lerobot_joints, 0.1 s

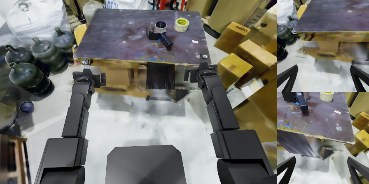R joints -6 9 0 -86 -1 0 34, 610 -279 100, 84 -9 -53, -2 -99 15, 99. L joints 6 -8 -1 85 0 0 -33, 608 258 95, 84 8 -53, 0 -99 -14, 99. Torso joints 20. Base. Camera 212 24 613, 48 0 -88, -4 -100 -2
{"right_j1.pos": -6.0, "right_j2.pos": 9.3, "right_j3.pos": -0.3, "right_j4.pos": -85.5, "right_j5.pos": -0.8, "right_j6.pos": 0.2, "right_j7.pos": 34.3, "right_grip.pos": 99, "left_j1.pos": 5.7, "left_j2.pos": -7.5, "left_j3.pos": -1.0, "left_j4.pos": 85.3, "left_j5.pos": -0.4, "left_j6.pos": 0.5, "left_j7.pos": -33.3, "left_grip.pos": 99, "t1.pos": 20.0, "forward.pos": 0.0, "left.pos": 0.0, "turn_left.pos": 0.0}

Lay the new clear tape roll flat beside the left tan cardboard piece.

{"right_j1.pos": -6.0, "right_j2.pos": 9.3, "right_j3.pos": -0.3, "right_j4.pos": -85.5, "right_j5.pos": -0.8, "right_j6.pos": 0.2, "right_j7.pos": 34.3, "right_grip.pos": 99, "left_j1.pos": 5.7, "left_j2.pos": -7.5, "left_j3.pos": -1.0, "left_j4.pos": 85.3, "left_j5.pos": -0.4, "left_j6.pos": 0.4, "left_j7.pos": -33.8, "left_grip.pos": 59, "t1.pos": 20.0, "forward.pos": 0.0, "left.pos": 0.0, "turn_left.pos": 0.0}
